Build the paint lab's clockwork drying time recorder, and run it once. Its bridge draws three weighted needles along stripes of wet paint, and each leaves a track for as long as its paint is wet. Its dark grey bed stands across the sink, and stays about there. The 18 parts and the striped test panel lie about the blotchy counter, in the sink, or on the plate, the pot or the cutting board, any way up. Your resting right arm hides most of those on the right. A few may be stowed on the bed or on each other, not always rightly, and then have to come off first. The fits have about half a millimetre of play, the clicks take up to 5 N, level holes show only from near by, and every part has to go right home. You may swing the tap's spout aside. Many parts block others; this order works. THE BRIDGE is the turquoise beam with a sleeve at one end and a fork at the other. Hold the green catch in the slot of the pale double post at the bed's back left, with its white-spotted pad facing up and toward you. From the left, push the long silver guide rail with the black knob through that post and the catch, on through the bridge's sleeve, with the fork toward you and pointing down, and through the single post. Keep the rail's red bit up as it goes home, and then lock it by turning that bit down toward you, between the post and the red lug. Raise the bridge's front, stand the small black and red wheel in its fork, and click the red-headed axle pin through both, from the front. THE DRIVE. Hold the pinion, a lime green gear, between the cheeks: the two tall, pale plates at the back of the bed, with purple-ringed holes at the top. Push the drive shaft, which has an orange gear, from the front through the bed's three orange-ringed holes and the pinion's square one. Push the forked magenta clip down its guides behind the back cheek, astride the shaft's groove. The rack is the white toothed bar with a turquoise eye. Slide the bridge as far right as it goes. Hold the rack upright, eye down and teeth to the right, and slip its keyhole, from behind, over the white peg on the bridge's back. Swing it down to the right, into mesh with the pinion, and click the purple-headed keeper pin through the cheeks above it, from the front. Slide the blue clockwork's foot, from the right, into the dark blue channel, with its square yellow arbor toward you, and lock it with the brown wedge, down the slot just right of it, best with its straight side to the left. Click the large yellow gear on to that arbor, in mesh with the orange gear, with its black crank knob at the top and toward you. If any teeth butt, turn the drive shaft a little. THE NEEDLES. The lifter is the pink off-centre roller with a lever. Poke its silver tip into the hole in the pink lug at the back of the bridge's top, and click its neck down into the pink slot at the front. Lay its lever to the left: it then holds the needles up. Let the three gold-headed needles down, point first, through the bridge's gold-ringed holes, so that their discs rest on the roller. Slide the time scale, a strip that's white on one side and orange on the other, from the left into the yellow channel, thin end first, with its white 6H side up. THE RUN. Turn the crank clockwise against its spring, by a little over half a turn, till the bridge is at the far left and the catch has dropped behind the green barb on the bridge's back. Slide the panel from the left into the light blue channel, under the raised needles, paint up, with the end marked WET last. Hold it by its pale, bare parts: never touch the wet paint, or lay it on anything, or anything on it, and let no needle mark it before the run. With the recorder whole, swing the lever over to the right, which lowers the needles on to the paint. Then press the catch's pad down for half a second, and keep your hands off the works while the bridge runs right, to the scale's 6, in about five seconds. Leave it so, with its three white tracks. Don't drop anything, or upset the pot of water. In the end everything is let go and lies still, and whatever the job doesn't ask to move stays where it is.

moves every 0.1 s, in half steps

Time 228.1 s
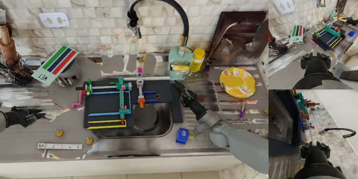C562 R544705372443493582527404510024e618643258 L406699332537579549580500439022e347614214

R578510450474542547500
R583512451476542547500
R585520451474540547500e519498446
R589522450474542547500e515494447
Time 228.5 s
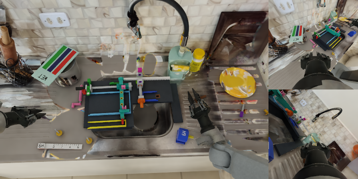C562 R564708364474495596561422512024e623644244 L406699332537579549580500439022e347614214

R590526448475542545500
R592530447475540545500
R597532449476542547500
R597528449476542547500
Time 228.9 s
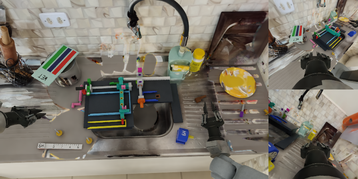C562 R585715354505510599586449501024e626644229 L406699332537579549580500439022e347614214

R595526449478542547500
R599526450477544545500
R597526452477542545500
R598520454479542544500
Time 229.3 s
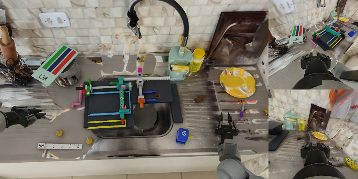C562 R606723343528534590595478479024e626647211 L406699332537579549580500439022e347614214

R594516457479542544500
R588512460481540542500e483540426
R564504472487528529500e485536450
R546500484493518517500
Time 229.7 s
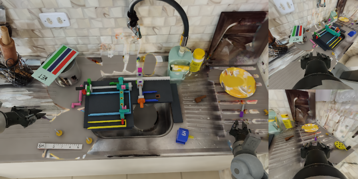C562 R621727336537554576591498458024e623653198 L406699332537579549580500439022e347614214

R521500494497508509500
R510498498
R502502500
hold
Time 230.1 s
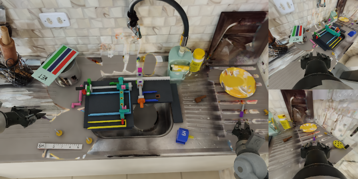C562 R623726336538555575590499456024e623654198 L406699332537579549580500439022e347614214

hold
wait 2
R504508511500500500506
R510516523500500500506
R516522534
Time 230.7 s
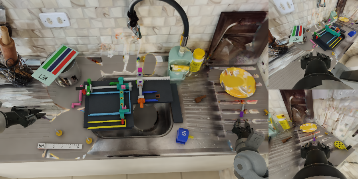C562 R625728339537555575589500455029e624653201 L406699332537579549580500439022e347614214

R518524535
R518522531
R511514518
R509512515
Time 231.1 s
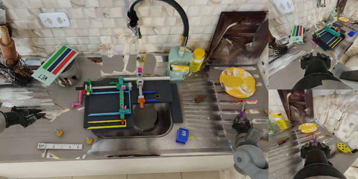C562 R627732344538555575589500455030e626650210 L406699332537579549580500439022e347614214

R507512517
R509512515
R508510511
R506510509
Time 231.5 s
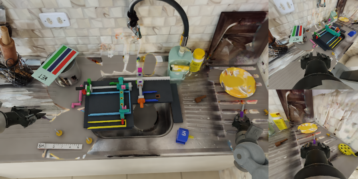C562 R629733347538554575589500455030e626648214 L406699332537579549580500439022e347614214

R504510510
R504512510
R505512507
R503508504
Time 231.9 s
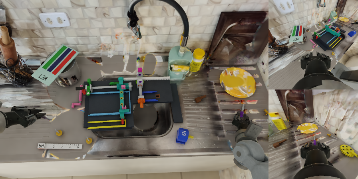C562 R630735349538554575589500455030e627647218 L406699332537579549580500439022e347614214

R502506500
R500504498
R499504496
R499504496
R500504498
R498504498
hold
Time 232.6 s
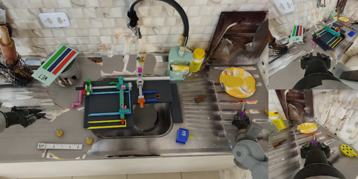C562 R630735349538555575589500455030e627646218 L406699332537579549580500439022e347614214

hold
hold
R500500500500500498470
R500500500500500500470
